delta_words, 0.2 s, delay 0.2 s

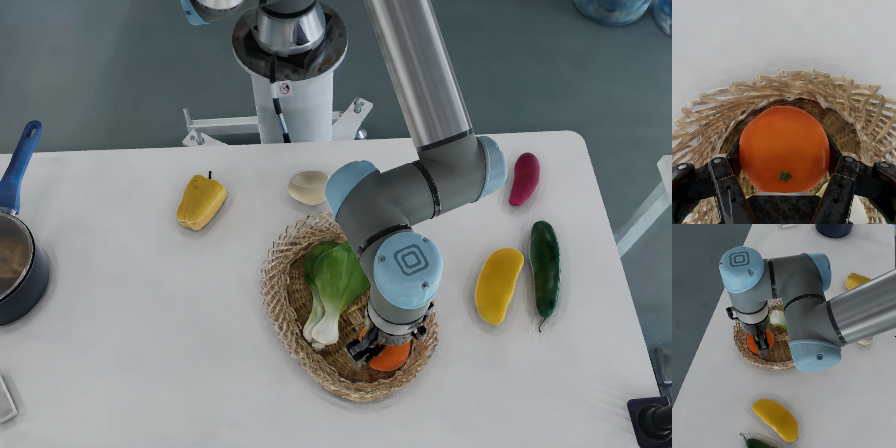R 93 959 304, 0 100 0, -81 0 -58, 74. Camera 995, 2 88 47, 100 -2 0

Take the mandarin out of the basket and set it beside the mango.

R right 9 up 64 cw 1 close 41
